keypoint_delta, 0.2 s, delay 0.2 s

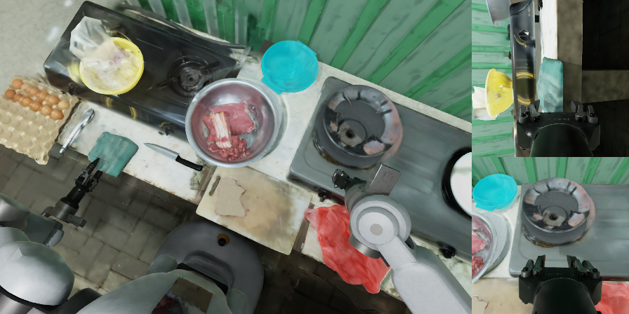R 302 767 125, 19 89 42, 91 0 -42, 46. L -536 1097 223, 41 26 87, -11 97 -23, 66. Camera 988, 0 97 22, 100 0 0

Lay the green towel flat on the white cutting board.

R500500500504500498496500502 L497486495502481505498520496
